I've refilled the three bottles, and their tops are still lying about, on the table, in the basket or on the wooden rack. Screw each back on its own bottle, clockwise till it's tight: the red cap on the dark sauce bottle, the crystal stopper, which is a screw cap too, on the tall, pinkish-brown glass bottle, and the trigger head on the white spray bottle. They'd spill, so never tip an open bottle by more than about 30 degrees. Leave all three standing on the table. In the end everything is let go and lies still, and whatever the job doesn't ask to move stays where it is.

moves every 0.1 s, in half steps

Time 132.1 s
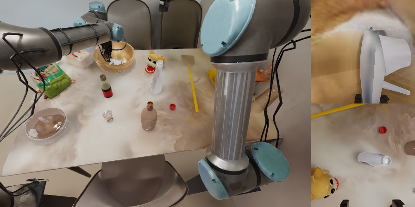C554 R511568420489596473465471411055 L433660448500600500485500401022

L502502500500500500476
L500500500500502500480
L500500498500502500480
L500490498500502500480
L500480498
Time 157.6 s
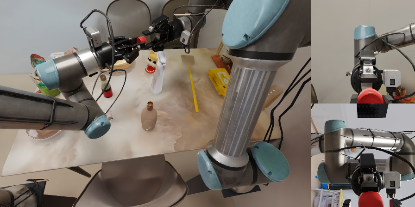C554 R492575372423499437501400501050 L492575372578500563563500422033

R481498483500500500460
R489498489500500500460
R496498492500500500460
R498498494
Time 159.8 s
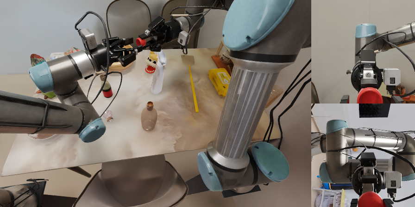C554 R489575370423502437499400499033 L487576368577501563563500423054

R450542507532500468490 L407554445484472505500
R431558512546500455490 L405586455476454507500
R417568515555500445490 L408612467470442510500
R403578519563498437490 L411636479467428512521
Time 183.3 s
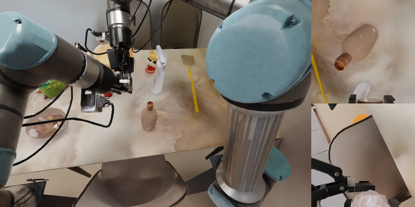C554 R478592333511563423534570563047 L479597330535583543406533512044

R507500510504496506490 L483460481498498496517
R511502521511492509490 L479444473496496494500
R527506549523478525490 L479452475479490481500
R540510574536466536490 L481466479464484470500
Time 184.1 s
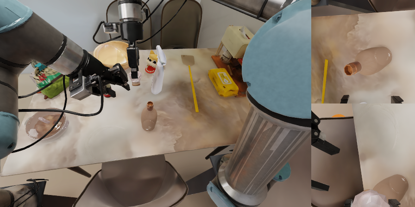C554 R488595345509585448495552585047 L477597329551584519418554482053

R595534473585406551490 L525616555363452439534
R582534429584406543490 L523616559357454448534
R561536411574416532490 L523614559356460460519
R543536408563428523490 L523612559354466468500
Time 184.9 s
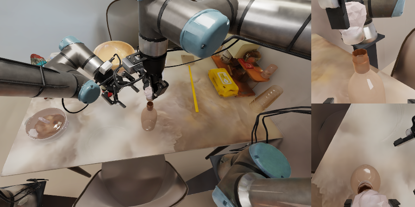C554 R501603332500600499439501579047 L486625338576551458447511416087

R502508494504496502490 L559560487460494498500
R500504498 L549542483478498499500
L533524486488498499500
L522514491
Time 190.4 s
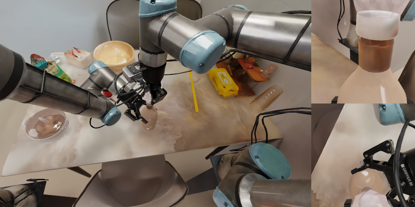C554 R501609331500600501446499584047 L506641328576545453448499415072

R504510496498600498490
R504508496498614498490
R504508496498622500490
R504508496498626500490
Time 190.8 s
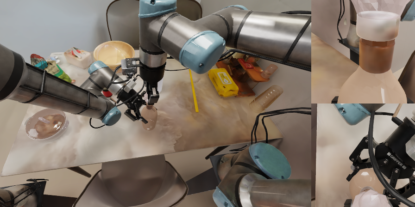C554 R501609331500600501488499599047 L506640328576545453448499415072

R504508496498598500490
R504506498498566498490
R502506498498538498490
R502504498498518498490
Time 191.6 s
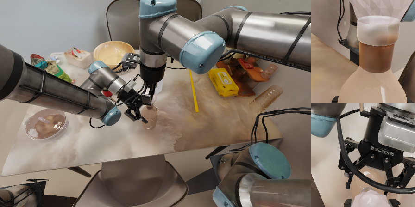C554 R501609331500600500523500597047 L506640328576544453448499415072

R502504498
R502504498
R502504498
R502504498
R502504498
R502506498500502500490
R502508498500504500490
R502508498500512500490
R502508498500520500490
R502506498498550498490
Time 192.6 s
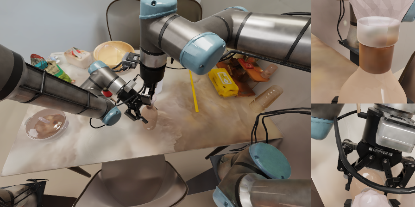C554 R501609331499600501528500596047 L506640328576544453448499415072

R504506496498576498490
R504506496498600498490
R504504498498614498490
R502504498498624498490
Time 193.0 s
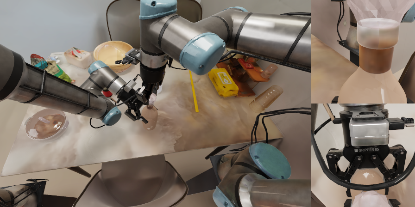C554 R501610331500600500558500581047 L506640328577544453448499415072

R500500500500500500490
R500500500500500500490
R500500500500494500490
hold
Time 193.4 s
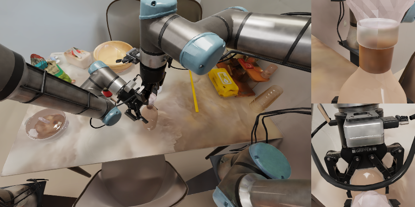C554 R501609331500600500561500580047 L506640328577544453448500415072

L498504500
L498504500
R500502500 L498504500
R500504500500502500490 L498504500
R500506500 L498504500
R500506500500512500490 L498504502
R500504500500518500490
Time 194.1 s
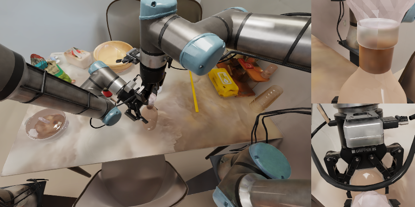C554 R501610331499600500562500579047 L506640328576544453448499415072

R500504500500546500490
R500502500500570500490
R500502500500590500490
R500502500500604500490
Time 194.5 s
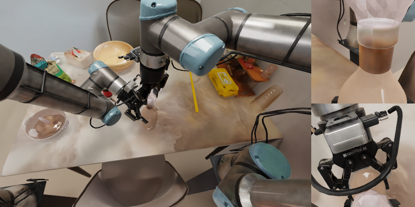C554 R501610331499600501580500561047 L506640328576544453448499415072

R500502498500610500490
R500502498498614500490
R500500498498614500490
R500500498498616500490
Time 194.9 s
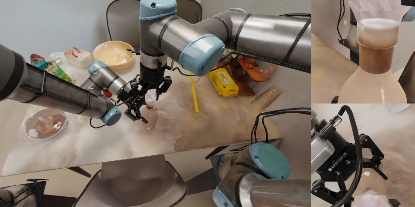C554 R501610331500600500598500518047 L506640329576544453448499415072

R500500498498616500490
R500500500500616500490
R500500500500588500490
R500500500500560500490
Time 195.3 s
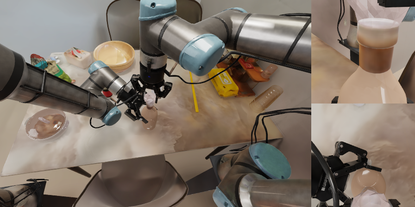C554 R501610331500600500596500473047 L506640329576544453448499415072

R500500500500534500490
R500500500500516500490
R500500500500508500490
hold
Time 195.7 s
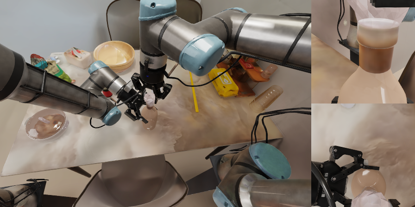C554 R501610331500600500593500463047 L506640328576544453448499415072

hold
hold
hold
R500500500500500500525 L500504498
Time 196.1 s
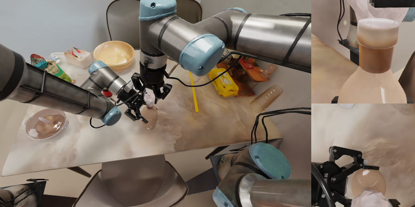C554 R501610331500600500592500462047 L506640328576544453448499415072

R500498500500500500525 L500510498
R500496500500498500525 L500514498
R500494500500498500525 L500518498
R500490500500498500522 L498518500
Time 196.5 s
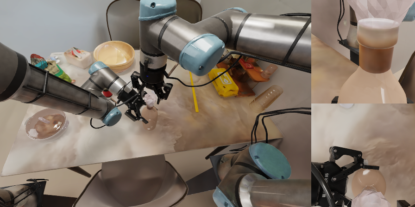C554 R501610331500600500592500462069 L506641328577544453448500415072

R500486500500498500506 L498514500
R500474500 L498510500500500500515
R500464502 L498508500500500500515
R500458502 L488500507500500500515
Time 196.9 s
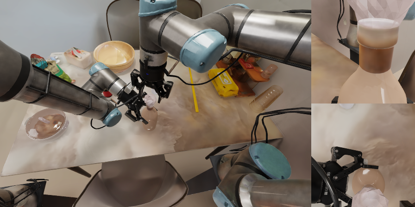C554 R501608331500600500592500462072 L506642328577544453448500415073

R500456502 L479494511500500500515
R500436500 L455480526500500502513
R500416500 L434466538
R500396500 L407448555
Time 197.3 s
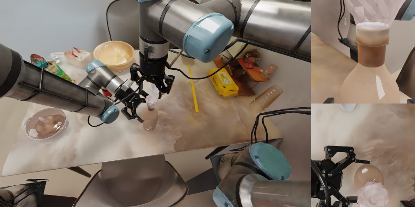C554 R501601331500600500592500462072 L502640331577544453448500415087

R500382500 L384434568
R500398500 L382432571
R500416500 L386432568
R500444500 L409444553
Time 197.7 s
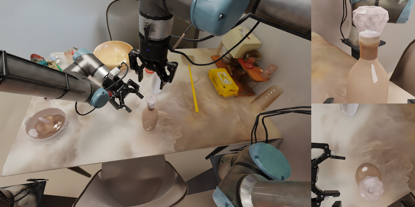C554 R501588331500600500592500462072 L488633339576544453448499415087

R500466500 L428456542
R500482500 L453470527
R500490500 L471482516
R500494500 L484490509
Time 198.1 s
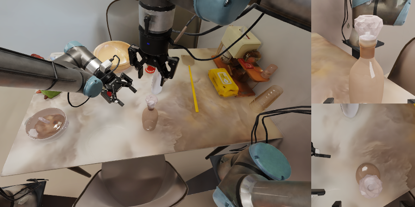C554 R501585331500600500592500462072 L482629343576544453448499415087

L492494504
L496496502
L498496500
hold
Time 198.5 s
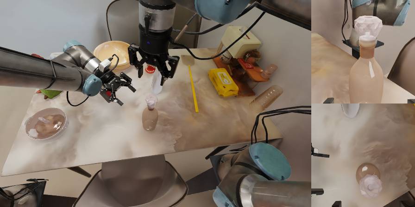C554 R501585331500600500593500462072 L481628344576544453448499415087

hold
hold
hold
hold
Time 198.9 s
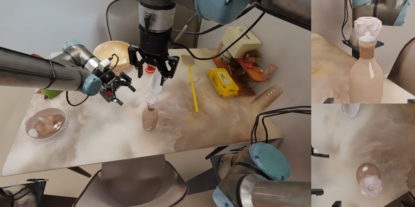C554 R501585331500600500593500462072 L481628344576544453448499415087

hold
hold
hold
hold
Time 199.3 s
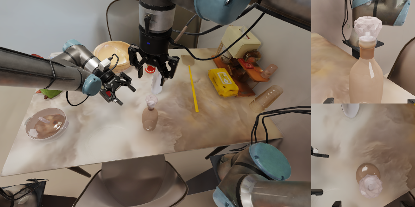C554 R501585331500600500593500462072 L481628344576544453448499415087

hold
hold
hold
hold
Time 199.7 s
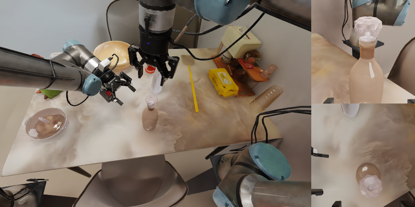C554 R501585331500600500593500462072 L481628344576544453448500415087

hold
hold
hold
hold
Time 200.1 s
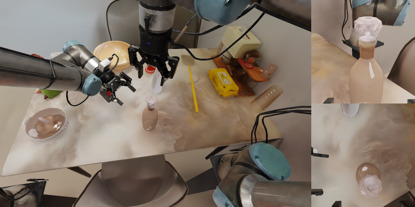C554 R501585331500600500593500462072 L481628344576544453448500415087

done
